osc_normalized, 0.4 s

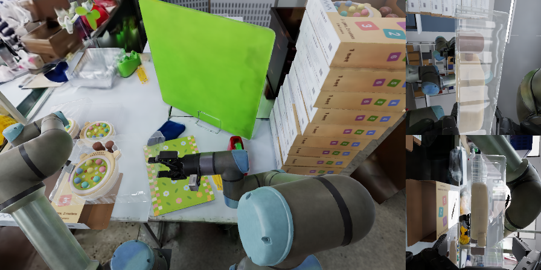R 270 222 310, -1 99 -16, 0 16 99, 88. L 293 542 261, -34 -89 32, 2 33 94, 42. Camera -131 14 997, 62 5 -78, 5 -100 -2

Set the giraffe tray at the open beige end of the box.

[0.000, 0.025, -0.002, 0.000, 0.000, 0.000, -1.00, 0.000, 0.000, 0.000, 0.000, 0.000, 0.000, 0.87]
